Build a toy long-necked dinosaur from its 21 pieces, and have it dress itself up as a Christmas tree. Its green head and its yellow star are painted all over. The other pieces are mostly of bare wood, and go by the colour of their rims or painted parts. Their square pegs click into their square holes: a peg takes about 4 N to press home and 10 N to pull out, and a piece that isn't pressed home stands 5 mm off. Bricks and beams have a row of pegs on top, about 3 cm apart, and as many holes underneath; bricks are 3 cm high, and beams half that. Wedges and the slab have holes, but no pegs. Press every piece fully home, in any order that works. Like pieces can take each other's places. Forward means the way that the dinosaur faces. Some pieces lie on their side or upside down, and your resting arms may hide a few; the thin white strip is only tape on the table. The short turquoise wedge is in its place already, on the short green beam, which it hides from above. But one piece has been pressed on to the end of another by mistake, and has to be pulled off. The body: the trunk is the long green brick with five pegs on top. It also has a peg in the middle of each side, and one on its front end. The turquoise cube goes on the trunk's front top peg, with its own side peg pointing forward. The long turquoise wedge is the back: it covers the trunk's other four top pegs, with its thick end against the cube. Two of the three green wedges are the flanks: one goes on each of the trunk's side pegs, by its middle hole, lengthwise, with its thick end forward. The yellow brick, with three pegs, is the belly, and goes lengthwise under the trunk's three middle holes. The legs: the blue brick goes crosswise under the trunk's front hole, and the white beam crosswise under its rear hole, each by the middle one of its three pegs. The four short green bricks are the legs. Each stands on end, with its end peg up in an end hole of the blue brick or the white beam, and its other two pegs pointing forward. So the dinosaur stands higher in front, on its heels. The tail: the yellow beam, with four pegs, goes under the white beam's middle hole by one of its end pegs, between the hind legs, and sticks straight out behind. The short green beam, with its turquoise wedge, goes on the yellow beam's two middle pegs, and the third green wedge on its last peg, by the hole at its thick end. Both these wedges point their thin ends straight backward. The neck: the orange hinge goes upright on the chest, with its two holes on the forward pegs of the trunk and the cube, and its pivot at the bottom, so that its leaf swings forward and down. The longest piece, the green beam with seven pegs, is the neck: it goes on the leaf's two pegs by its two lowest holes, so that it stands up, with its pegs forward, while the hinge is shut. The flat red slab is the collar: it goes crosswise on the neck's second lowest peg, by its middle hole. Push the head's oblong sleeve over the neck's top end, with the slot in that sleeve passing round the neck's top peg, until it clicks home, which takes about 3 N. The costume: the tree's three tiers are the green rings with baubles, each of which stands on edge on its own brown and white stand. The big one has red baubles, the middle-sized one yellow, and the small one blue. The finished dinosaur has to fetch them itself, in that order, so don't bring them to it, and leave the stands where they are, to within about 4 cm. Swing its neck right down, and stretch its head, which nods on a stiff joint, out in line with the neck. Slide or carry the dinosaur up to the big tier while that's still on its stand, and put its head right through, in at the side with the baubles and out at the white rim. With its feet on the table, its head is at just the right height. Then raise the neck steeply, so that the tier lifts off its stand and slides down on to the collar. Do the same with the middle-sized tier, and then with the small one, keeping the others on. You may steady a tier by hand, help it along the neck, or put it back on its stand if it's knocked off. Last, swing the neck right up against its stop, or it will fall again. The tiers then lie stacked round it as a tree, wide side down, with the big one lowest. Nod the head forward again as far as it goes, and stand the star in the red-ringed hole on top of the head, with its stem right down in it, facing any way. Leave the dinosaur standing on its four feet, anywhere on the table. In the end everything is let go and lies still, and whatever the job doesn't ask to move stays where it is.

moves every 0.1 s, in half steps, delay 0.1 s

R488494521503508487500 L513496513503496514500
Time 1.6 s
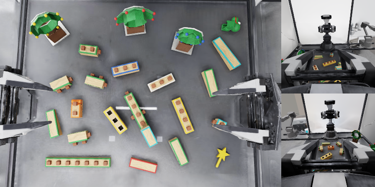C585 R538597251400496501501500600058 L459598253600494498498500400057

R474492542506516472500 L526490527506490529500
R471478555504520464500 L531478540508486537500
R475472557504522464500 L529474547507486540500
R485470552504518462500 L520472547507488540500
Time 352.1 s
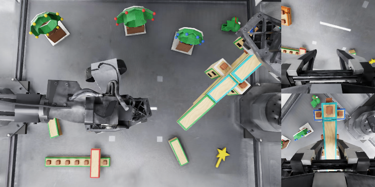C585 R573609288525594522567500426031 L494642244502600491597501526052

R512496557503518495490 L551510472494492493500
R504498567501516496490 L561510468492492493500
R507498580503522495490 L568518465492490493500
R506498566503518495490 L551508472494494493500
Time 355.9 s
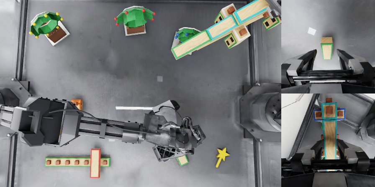C585 R578609316536592517545499411031 L534670221510597477590501544052

L502496500
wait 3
L502506498
L501514496
L503520493
L500526492
L499526494
L499530494
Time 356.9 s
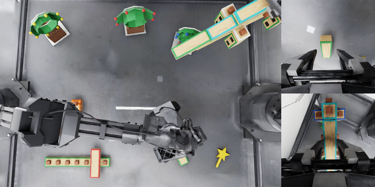C585 R578609316536592517545499411031 L535669220512597477590499544052

L497538497
L498542498
L495546497
L495550497499500506500
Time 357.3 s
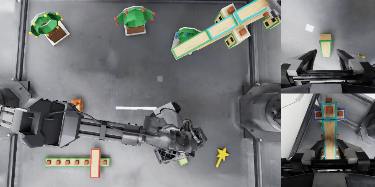C585 R578609316536592517545499411031 L535670220513596477590498544052

L495548495
L493540497
L494538499
L490538502501500506500
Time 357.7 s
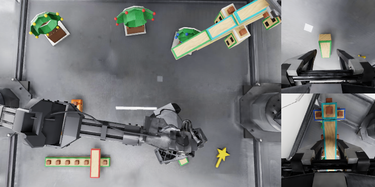C585 R578609316536592517545499411031 L536671219514596476590498544052

L490538500501500506500
L490536502502500508500
L492528500501500506500
L496518501501500504460
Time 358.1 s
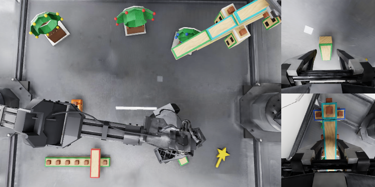C585 R578609316536592517545499411031 L535675219511597477590500544052

L500504502500500500460
L498506502500500502462
L500502500500500500470
L500502500500500500470
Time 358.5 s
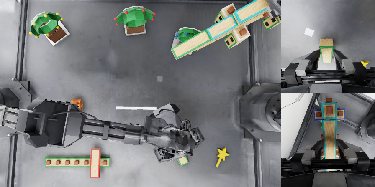C585 R578609316536592517545499411031 L535676219511597477590500544031

L500502500500500500470
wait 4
L500472500
L500446502
L503420503499504494490
L506410509498506490490
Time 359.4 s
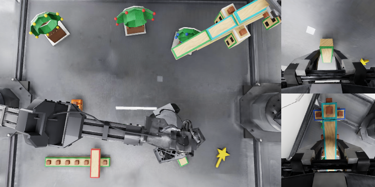C585 R578609316536592517545499411031 L534672219509597477590502544031

L507394515494508483490
L511374520493510477490
L509388525493508479490
L503398534495508479490
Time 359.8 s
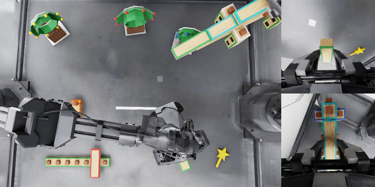C585 R578609316536592517545499411031 L534659219515595473593496537031

L499398533495510479490
L497386535494510475490
L498410529496506480490
R487488480504492499490 L494410530497506478490
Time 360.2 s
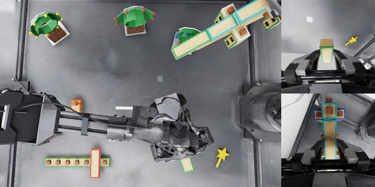C585 R578609316536592517545499411031 L534646223523592469594487531031

R477474460510486498490 L486410532497510476490
R467464444512480497490 L483394534498512472490
R478468456510486500490 L488412529497506478490
R483472461511484502490 L484418532499506478490
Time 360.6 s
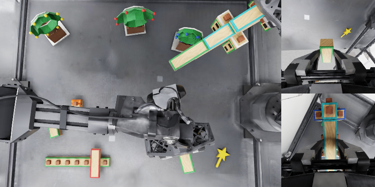C585 R573606309536590524553501415031 L532636226530589467594478525031

R486470462511480504490 L479416533500510473490
R482468453513474503490 L475404536499510469490
R476474446511468504490 L473400543501510465490
R475480444511464504490 L471404543502510463490
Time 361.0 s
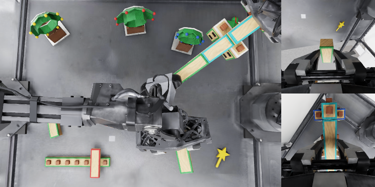C585 R568601301529589535566508425031 L527622230541584464591462517031

R482486453509472504490 L478422540503508469490
R479486449510468506490 L478424540505506466490
R474484444510462506490 L476424542508508461490
R467484433510456508490 L480418549513508454490
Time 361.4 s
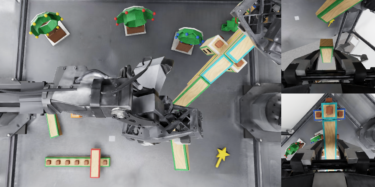C585 R562597292518587545579514440031 L523611235555575463583444509031

R464484430510454508490 L483422553514506454490
R465486432510454510490 L492432557517504455490
R465488434508454510490 L496440558517502457490
R464492436506454511490 L501444561522500458490
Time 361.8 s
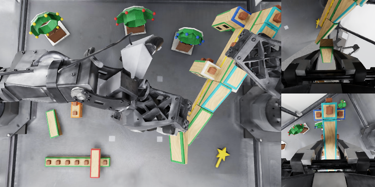C585 R556595281501586551590521462031 L522601242569564466568426499031

R464494436506454511490 L503448563522496458490
R464496436505454511490 L505452562522494462490
R466496436503454514490 L507458560521494467490
R466500440503462512490 L509470549517494476490
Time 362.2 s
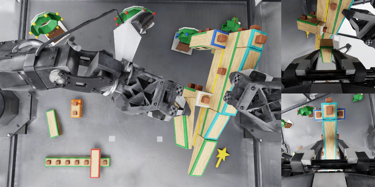C585 R548593268481584551595528489031 L523593251582550473549413488031

R470502447501474512490 L506478538513494483490
R474502457502480510490 L507486531508494488490
R480502465502486508490 L504484526506496489490
R484502475501490506490 L503490522507496492490
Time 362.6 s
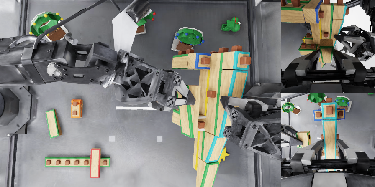C585 R543592258466582546593535506031 L524591255587543477540410483031

R489504488 L509496521505496495490
R493506495 L512500518
R494506501 L516504517
R496506501 L519506514
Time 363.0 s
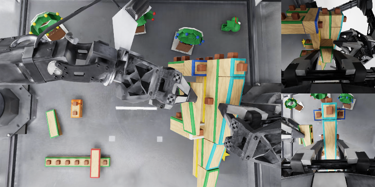C585 R542592256464582545593536508031 L525591256588542479539410483031

R494506501 L521502514
R494506501 L523502513
R496506501 L519498514
R498504500 L516498515
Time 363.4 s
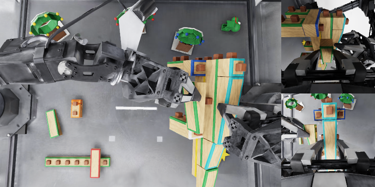C585 R542593256464582545593537508031 L527593256588543479540410483031

L511492514
L507494515
L507492513
L507494513
L507492513
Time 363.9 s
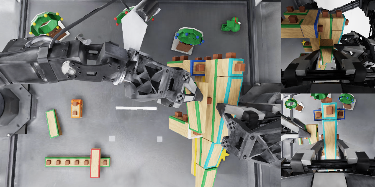C585 R542593257464582545593536508031 L528593257588542479539410483031

L505496511
L504494507
L501500506
hold
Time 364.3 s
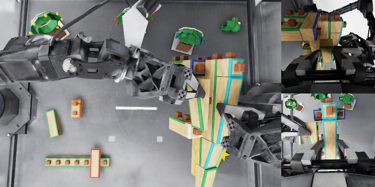C585 R542593257464581545593536508031 L529592258589542480539409482031

hold
hold
L498506502
L499510506
L499512506
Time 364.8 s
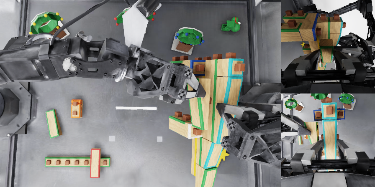C585 R542593257464581545593536508031 L529592258589541480538409482031

L501518506
L502520502
L504520501
L504516501
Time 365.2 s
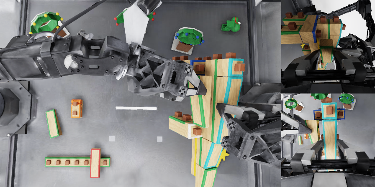C585 R542593257464581545593536508031 L530593259589541480538409482031

L502510500
L500506498
L500506498
L500504498
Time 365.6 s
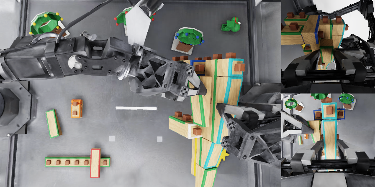C585 R542593256464581545593536508031 L530594259589542480538409482031

hold
L498506500
L498504500
L500504498
L500504498
L498504500
L500504498
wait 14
L502502498
R498500500 L503504497
L503504495
L501502496
L503498495499500496490
L505494497
R498500500 L504498501501498496490
R500500498 L503496503
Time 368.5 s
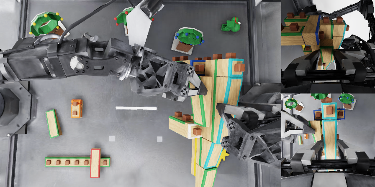C585 R542593256464581546593536508031 L531595259589541480537409482031

L499502504500498500490
L497502505501498504490
R500498500 L498506498
R500496500 L498506498501502504490
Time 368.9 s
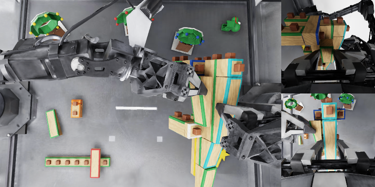C585 R541593256464582546593536508031 L531595259589541481538409483031

R500494500 L500500500
R498494500 L500498502500500500490
R498494500 L507500503
R496494501501500504490 L511504502
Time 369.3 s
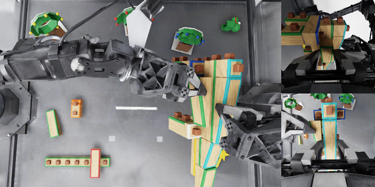C585 R541593256465582545593536508031 L531595259589541480538409483031

R498494500 L511504504
R496492499 L513508505
R494490499501498506490 L516512507
R492490500501498506490 L515512505
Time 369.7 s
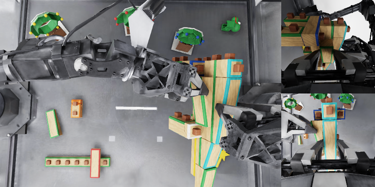C585 R541594256465582546593536508031 L532596259589541480538409483031

R490486500502498508490 L511516506
R500500500500500500490 L500500500
R500500500 L500500500
hold
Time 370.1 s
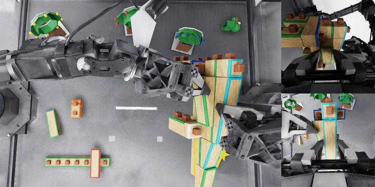C585 R542594256465582546593536507031 L533596259589541480538409483031

hold
L498500502
R500500500 L496496501500500500490
L496496499
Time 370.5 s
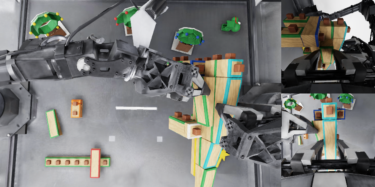C585 R542594256465582546593536507031 L533596259589541480538409483031

L496496501
L497496503
L497496503
hold
L498496500
hold
L498496500
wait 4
L500500502500500498522
L500498500500500498522
L500500500500500500519
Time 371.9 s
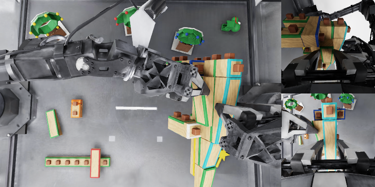C585 R541593256464581546593537508031 L532596259589541480538409483049

L500494502
L500494500
L500496502
L500496500
L500496500
L500494498
L475484506
L449474509
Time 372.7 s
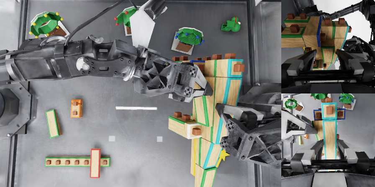C585 R541593256464581546593536508031 L531596260589541480538409482052

L429484505501498506500
L425504492501498512500
L428530479500496520500
L429546473499494525500
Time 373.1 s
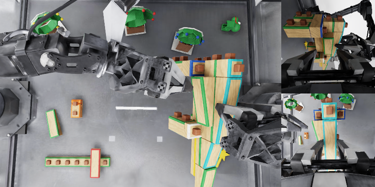C585 R541593256464581546593536508031 L519593261588545483543411485052

L444548469501496522500
L444552467503496522500
L441556472505492523500
L433560476508490525500
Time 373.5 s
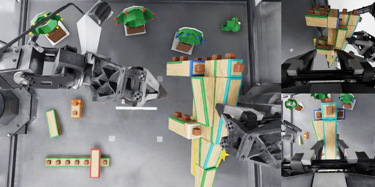C585 R541593256464581546593536508031 L508599258583555488554417489052

L453548480506494519500
L453550480506494519500
L445558483507490521500
L436566477508488525500
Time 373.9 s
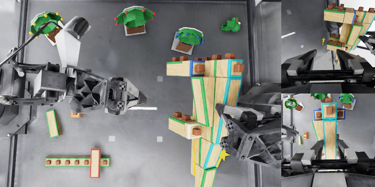C585 R541594256464581546593536508031 L500605256578562495562422491052

L457550483508494519500
L457552481506496519500
L448562479505492523500
L439570472504490528500
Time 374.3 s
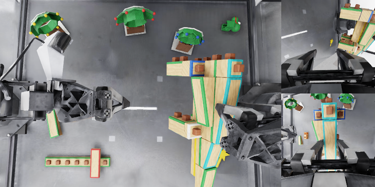C585 R541594256464582546593536508031 L491611254572570502570428495052

L456558475505496523500
L455560479507494523500
L446564479506490525500
L435570473506490529500
